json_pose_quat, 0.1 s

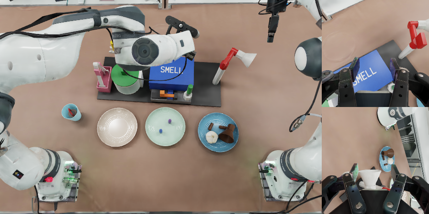R 501 -440 276, -77 3 -64, -57 40 71, 66. L 433 -64 323, 56 -39 -73, -56 -83 1, 55. Camera -81 26 1034, 34 1 -94, 0 -100 -1
{"right": {"position": [0.501, -0.440, 0.276], "rotation": [0.349, 0.490, -0.760, -0.245], "gripper": 0.066}, "left": {"position": [0.433, -0.064, 0.323], "rotation": [0.111, 0.890, -0.273, 0.349], "gripper": 0.055}}

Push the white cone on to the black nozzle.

{"right": {"position": [0.499, -0.439, 0.277], "rotation": [0.350, 0.492, -0.759, -0.243]}, "left": {"position": [0.432, -0.038, 0.328], "rotation": [0.104, 0.894, -0.272, 0.342]}}
